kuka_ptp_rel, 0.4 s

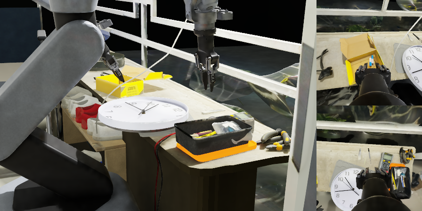R joints 13 56 -82 101 140 -22 54, 394 -94 119, 11 1 -99, 22 -98 1, 31. L joints 119 -61 -41 -115 -40 28 -7, 194 346 61, 51 -4 -86, 7 -99 9, 38. Camera -113 -1312 444, 26 92 -28, 96 -27 0

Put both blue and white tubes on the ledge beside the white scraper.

R: PTP_REL {A1 0.09, A2 0.02, A3 -0.12, A4 -0.01, A5 0.03, A6 0.02, A7 -0.03}
R: GRIP(30.8)
L: PTP_REL {A1 -6.97, A2 2.75, A3 5.92, A4 6.23, A5 -1.69, A6 -1.33, A7 -2.19}
